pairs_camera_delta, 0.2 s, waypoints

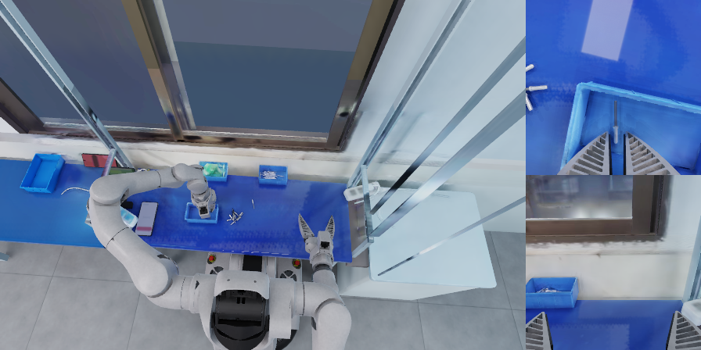R 216 175 1286, 3 -64 77, 100 5 1, 119. L -254 165 1468, -1 46 89, -98 17 -10, 13. Camera 1415, 1 -46 -89

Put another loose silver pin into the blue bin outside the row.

L: position x=+0 y=+2 z=+1 rotation rx=-0.4 ry=-0.1 rz=+0.1 grip=+7
